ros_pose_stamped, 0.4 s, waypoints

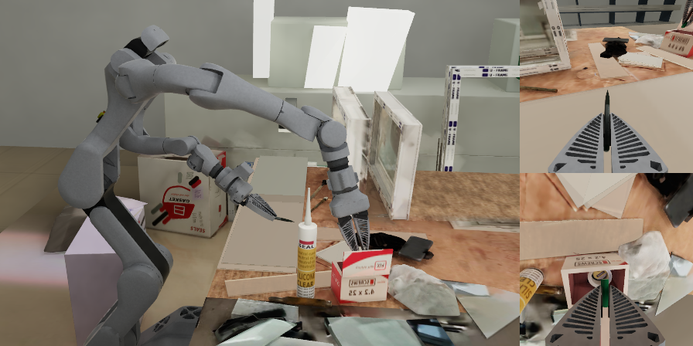R 686 -416 125, 29 -18 -94, 94 24 24, 11. L 410 7 27, 80 -23 -55, -28 -96 0, 9. Camera 544 -1768 840, -9 93 -34, 100 10 0
right_pose: {position: {x: 0.6856, y: -0.4164, z: 0.1248}, orientation: {x: 0.617, y: 0.768, z: 0.020, w: 0.170}}
right_gripper: {position: 0.0107}
left_pose: {position: {x: 0.4098, y: 0.0070, z: 0.0272}, orientation: {x: 0.873, y: -0.125, z: 0.467, w: 0.064}}
left_gripper: {position: 0.0087}

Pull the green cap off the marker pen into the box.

right_pose: {position: {x: 0.6855, y: -0.4243, z: 0.1223}, orientation: {x: 0.605, y: 0.777, z: 0.010, w: 0.172}}
right_gripper: {position: 0.0032}
left_pose: {position: {x: 0.4099, y: 0.0070, z: 0.0274}, orientation: {x: 0.873, y: -0.125, z: 0.467, w: 0.064}}
left_gripper: {position: 0.0000}
